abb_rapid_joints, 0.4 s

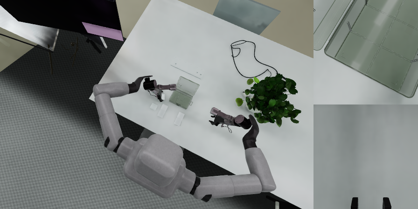R joints 91 59 -115 -84 40 8 57, 429 -239 98, 0 47 -88, 100 0 0, 32. L joints -80 48 110 -88 -61 39 -23, 445 178 15, 14 -32 -94, -88 -47 3, 67. Camera 86 38 1271, 21 11 -97, 45 -89 0
T_ROB_R: MoveAbsJ [91.3,58.8,-114.8,-83.9,39.7,8.4,57.0], vmax, fine, tool0;
T_ROB_R: g_MoveTo 31.7;
T_ROB_L: MoveAbsJ [-80.0,48.0,110.2,-87.6,-61.0,38.8,-22.9], vmax, fine, tool0;
T_ROB_L: g_MoveTo 67.4;

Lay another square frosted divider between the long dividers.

T_ROB_R: g_MoveTo 32.4;
T_ROB_L: MoveAbsJ [-80.1,48.2,110.3,-87.6,-61.3,38.8,-23.2], vmax, fine, tool0;
T_ROB_L: g_MoveTo 40.8;
